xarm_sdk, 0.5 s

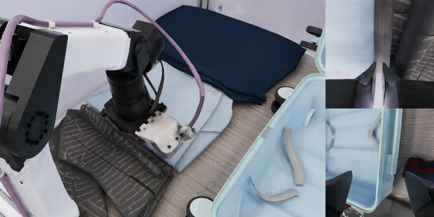R 306 -276 170, 65 47 -60, 13 -84 -52, 88. L 265 418 57, 13 2 -99, -99 1 -13, 7. Camera -115 -12 698, 52 46 -72, 65 -76 -1
right.set_servo_cartesian([305.9, -275.8, 169.9, -138.9, -37.8, -19.1])
right.set_gripper_position(850)
left.set_servo_cartesian([264.5, 418.2, 56.7, -172.5, 1.5, -90.6])
left.set_gripper_position(71)

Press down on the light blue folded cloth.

right.set_servo_cartesian([306.0, -275.8, 170.1, -138.9, -37.8, -19.2])
left.set_servo_cartesian([300.8, 410.3, 148.0, -181.7, -0.3, -90.6])
left.set_gripper_position(0)
